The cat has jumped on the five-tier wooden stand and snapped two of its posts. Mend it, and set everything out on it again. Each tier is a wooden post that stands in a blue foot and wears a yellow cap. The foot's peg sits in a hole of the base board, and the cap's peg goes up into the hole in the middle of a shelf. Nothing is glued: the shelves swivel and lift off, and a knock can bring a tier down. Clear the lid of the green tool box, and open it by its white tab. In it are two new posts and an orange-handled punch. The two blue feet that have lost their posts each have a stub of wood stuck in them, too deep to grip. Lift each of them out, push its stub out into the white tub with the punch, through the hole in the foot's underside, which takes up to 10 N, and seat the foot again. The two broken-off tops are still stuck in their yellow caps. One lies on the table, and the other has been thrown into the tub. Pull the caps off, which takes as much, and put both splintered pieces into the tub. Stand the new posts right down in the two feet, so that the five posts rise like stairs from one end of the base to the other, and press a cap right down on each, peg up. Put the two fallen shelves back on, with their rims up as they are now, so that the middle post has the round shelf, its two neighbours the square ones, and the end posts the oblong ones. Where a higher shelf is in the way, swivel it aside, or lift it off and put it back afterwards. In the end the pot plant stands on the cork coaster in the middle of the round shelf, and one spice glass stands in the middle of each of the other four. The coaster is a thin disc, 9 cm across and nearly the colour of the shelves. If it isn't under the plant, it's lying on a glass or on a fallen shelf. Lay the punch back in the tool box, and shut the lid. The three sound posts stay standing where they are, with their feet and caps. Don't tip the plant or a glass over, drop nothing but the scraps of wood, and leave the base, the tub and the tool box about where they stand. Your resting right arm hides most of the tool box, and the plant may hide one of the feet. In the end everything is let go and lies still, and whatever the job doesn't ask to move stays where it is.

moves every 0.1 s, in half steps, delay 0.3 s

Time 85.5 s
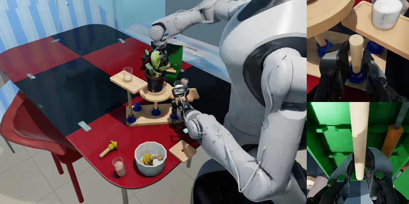C539 R520707579518598496530498595015e578609566 L528690478466527590594499535015e579654350

R480462431485464548490
R478468423485466548490
R475476413485466550490
R477482409485466548490
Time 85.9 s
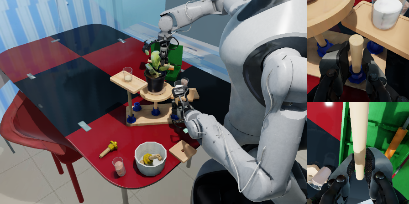C539 R515696573491599490509511599015e592600570 L528690478466527590594499535015e579654350

R475486407483466547490
R470490403482464547490
R470494403482464545490
R467496400480464544490
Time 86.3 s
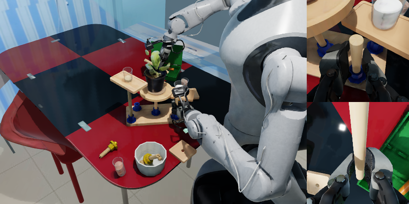C539 R507690555460588473478520596014e601595570 L528690478466527590594499535015e579654350

R463496394478462543490
R460500397478462543490
R455498391479458541490
R455498387479456537490
